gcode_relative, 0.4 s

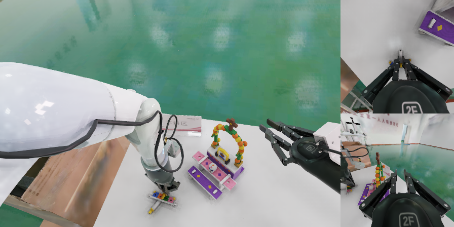R 608 -67 236, 65 74 -17, 75 -65 9, 23. L 434 203 21, 0 0 -100, -16 -99 0, 10. Camera 226 41 719, 59 27 -76, 29 -95 -12

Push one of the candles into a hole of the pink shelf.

T1 G91 G1 X0.0 Y0.0 Z0.0 A0.0 B0.0 C0.0 S23.8
T2 G91 G1 X-8.0 Y15.4 Z27.5 A-2.7 B-0.1 C-6.6 S0.0
